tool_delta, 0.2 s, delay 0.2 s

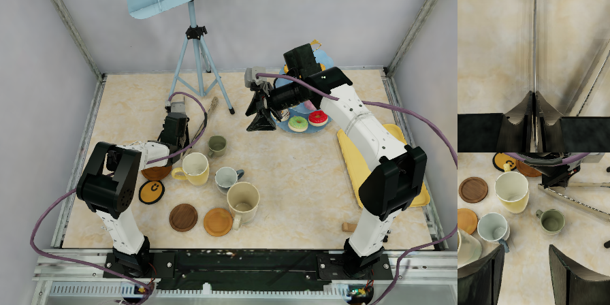R 30 689 491, -89 45 -4, -3 2 100, 46. L -200 929 587, -4 63 77, 100 1 4, 4. Camera 950, -3 87 49, 100 4 0

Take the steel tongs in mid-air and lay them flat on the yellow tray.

R500500500500500500499 L518503455499500500496
